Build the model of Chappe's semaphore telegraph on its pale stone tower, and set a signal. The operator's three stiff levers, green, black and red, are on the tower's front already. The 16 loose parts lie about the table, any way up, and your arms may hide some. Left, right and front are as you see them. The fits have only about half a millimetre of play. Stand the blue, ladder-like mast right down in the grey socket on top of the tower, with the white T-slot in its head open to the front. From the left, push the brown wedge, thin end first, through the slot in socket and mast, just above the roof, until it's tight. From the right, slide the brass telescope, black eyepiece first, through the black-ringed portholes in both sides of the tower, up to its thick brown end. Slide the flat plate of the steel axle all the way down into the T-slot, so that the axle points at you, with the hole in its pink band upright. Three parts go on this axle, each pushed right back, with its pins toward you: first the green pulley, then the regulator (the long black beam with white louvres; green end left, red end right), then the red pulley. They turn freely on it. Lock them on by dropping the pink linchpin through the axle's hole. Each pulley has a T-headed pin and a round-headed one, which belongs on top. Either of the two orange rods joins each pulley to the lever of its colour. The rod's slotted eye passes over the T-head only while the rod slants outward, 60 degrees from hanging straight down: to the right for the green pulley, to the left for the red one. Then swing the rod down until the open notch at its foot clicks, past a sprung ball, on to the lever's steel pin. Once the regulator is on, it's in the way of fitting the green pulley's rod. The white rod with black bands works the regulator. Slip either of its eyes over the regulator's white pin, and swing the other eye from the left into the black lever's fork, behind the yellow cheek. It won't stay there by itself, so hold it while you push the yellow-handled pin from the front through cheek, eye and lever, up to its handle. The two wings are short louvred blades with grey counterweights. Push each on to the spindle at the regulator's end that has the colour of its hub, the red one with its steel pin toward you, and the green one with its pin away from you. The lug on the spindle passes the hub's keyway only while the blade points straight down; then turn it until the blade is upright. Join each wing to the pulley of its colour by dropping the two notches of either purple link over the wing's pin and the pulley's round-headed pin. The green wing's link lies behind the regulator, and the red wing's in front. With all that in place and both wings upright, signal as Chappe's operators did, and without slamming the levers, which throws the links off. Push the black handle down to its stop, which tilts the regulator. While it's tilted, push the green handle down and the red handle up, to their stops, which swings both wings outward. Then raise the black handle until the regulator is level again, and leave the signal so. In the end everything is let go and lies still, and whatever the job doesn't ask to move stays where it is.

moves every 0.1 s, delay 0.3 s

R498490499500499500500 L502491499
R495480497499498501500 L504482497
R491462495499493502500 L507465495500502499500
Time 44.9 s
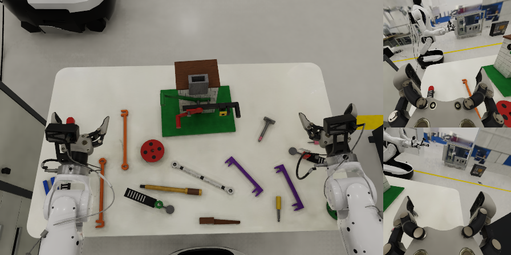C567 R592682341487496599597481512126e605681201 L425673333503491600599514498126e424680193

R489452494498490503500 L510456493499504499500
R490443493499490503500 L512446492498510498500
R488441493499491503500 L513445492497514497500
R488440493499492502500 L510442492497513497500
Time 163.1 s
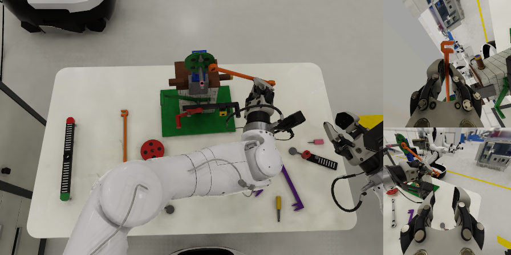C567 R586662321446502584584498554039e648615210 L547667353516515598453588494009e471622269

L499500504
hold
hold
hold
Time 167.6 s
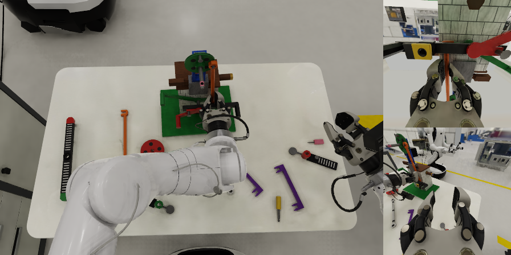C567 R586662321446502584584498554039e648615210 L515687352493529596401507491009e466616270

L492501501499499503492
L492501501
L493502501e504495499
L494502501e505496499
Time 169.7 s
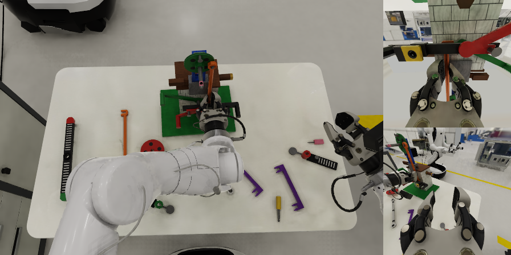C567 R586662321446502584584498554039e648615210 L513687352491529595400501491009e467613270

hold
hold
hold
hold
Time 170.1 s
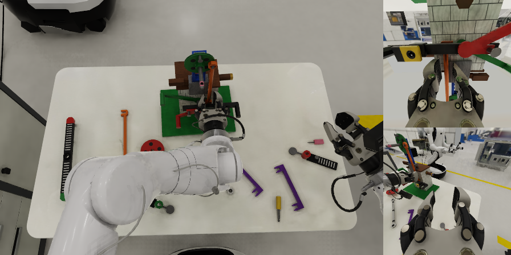C567 R586662321446502584584498554039e648615210 L512687352492529595400501491025e467613270

L501498493
L501496487
L502494478
L502492473
L494492470
L485492469498501500500e490478499
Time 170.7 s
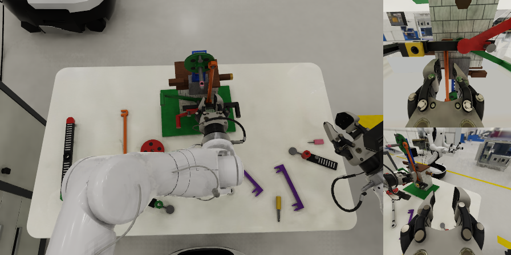C567 R586662321446502584584498554039e648615210 L513686348492530595400501491026e465611270

L485495476e496477498
L480495484493500500517
L471498486486500499517
L474496491489500499511
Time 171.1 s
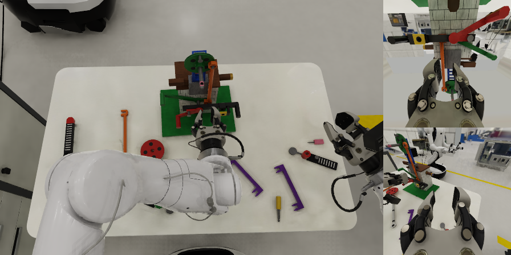C567 R586662321446502584584498554039e648615210 L510684337492531595400501491026e461605270

L475496493490500499500e483470492
L469500492488500499500e480469489
L463497494489500500500
L463499495489500500500
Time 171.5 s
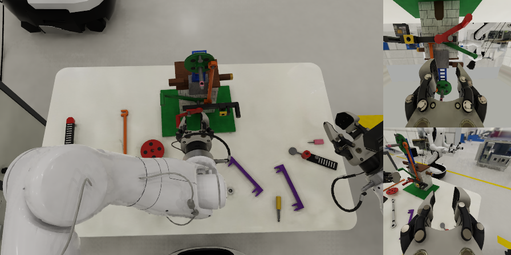C567 R586662321446502584584498554039e648615210 L500683331492546588400501491041e453595268

L463500495489500500500
L462500497489499500500
L474500498493499500500
L474499499494500500500
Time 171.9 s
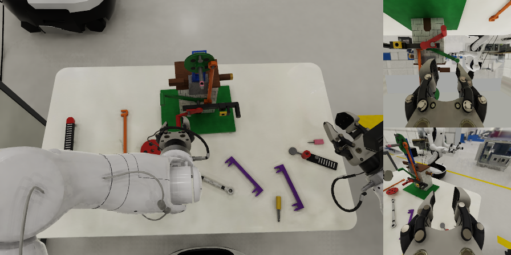C567 R586662321446502584584498554039e648615210 L486683327493561579400501491041e443584263

L469502497491500499500
L461501499490499500500
L474500500494499500500
L473500501495499500500
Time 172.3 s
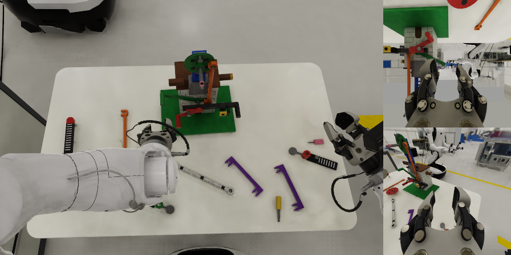C567 R586662321446502584584498554039e648615210 L474684325494571570400501490041e435578258

L468503500492500499500
L459502501491499500500
L472500502494499500500
L473500503494499500500e487499493
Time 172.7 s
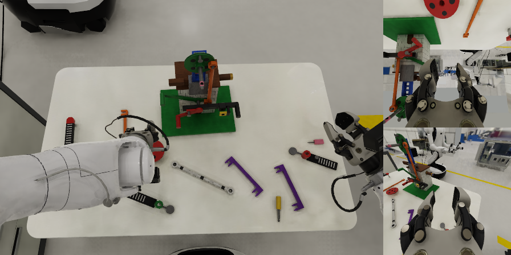C567 R586662321446502584584498554039e648615210 L463685324495579561400501490041e429575254

L468503501492500500500e485501492
L460503502491499500500
L473501502494499500500
L472501503494499500500
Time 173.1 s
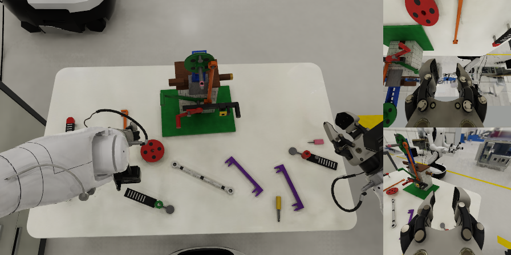C567 R586662321446502584584498554039e648615210 L451686323495586551400500490041e424573250

L468505501491500499500
L459505503490499500500
L472504502494499501500
L472506502493499501500
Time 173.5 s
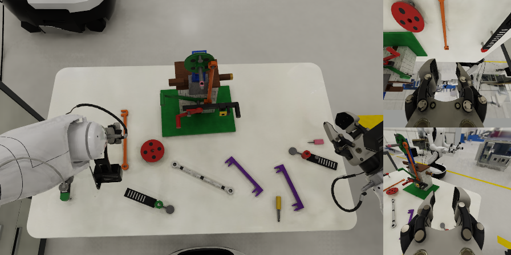C567 R586662321446502584584498554039e648615210 L439687322497592540400501490041e421573248

L468509499489500499500
L459510501489499500500
L472507501493499501500
L474509501491499501500
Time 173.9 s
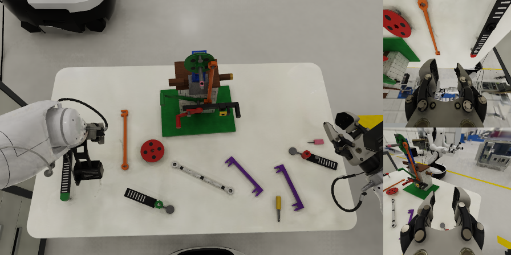C567 R586662321446502584584498554039e648615210 L428689322498596527401501490041e419576249

L470512500487500500500
L467513502488499500500
L472515502492499500500e496527511
L478515501495500500500
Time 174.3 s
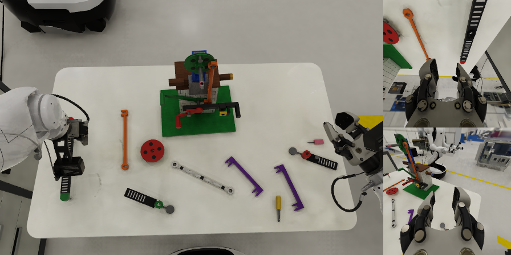C567 R586662321446502584584498554039e648615210 L416692321499599513401500489041e418581252

L483515500496500500500
L487512501496500501500
L490509501497500500500
L495505501
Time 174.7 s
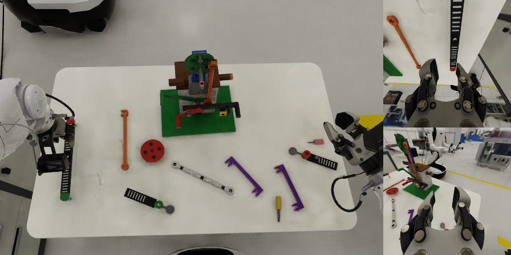C567 R586662321446502584584498554039e648615210 L406697321499600501401499489041e417591256

L496506500
L497507500
L497508500
L497508501
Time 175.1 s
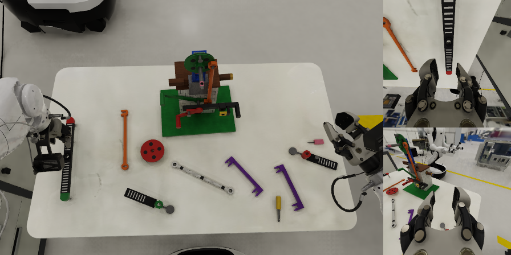C567 R586662321446502584584498554039e648615210 L403700321499600498401499489041e418596258

L497508501
L498507501
L499504501
hold
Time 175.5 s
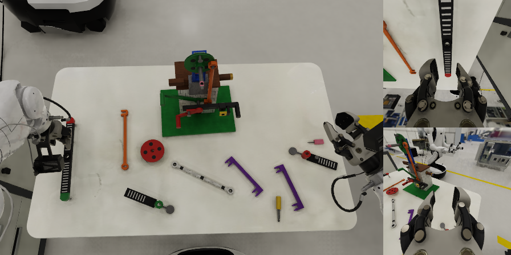C567 R586662321446502584584498554039e648615210 L402703321499600498401499489041e417598259

hold
hold
hold
hold
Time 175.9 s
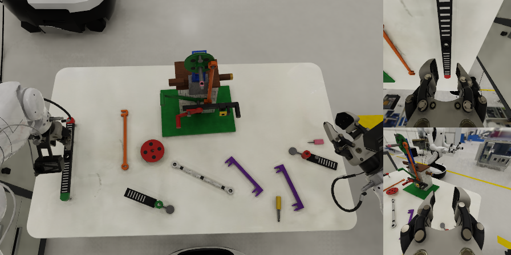C567 R586662321446502584584498554039e648615210 L401704321499600498401499489041e417599259

L500508500
L501517499
L501523498
L501524499
L500519499
L500514499
L500507500500500501460
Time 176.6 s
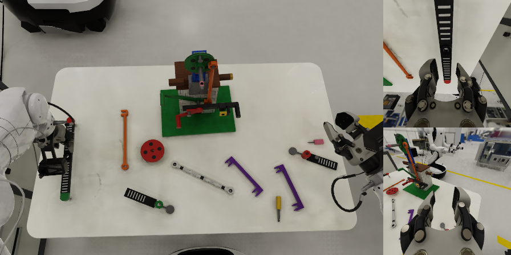C567 R586662321446502584584498554039e648615210 L401711321499600498401499489041e418603260

L501502500500500501460
L501500500500500500471
L501500499500500500476
L500500499500500500476
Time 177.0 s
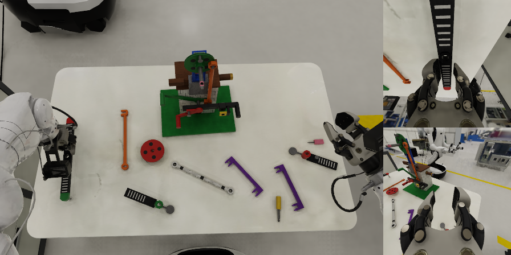C567 R586662321446502584584498554039e648615210 L401716321499600498401499489027e418607261

L500500499499500500476
L500493500
L500487500
L500478501
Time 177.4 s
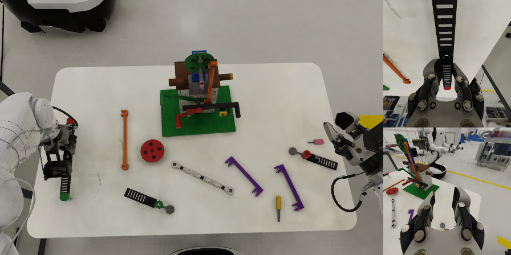C567 R586662321446502584584498554039e648615210 L402716321499600498401499488025e418607261

L498474500
L498477501
L499483501
L499491499
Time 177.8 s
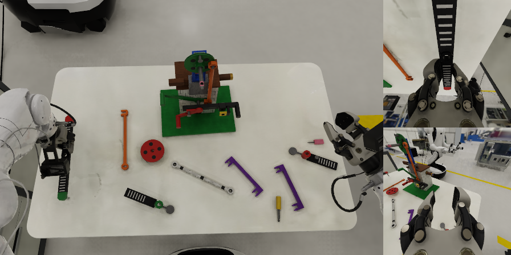C567 R586662321446502584584498554039e648615210 L402710321499600497401499489025e418603261

L498496499
L498499499
L498499499
hold
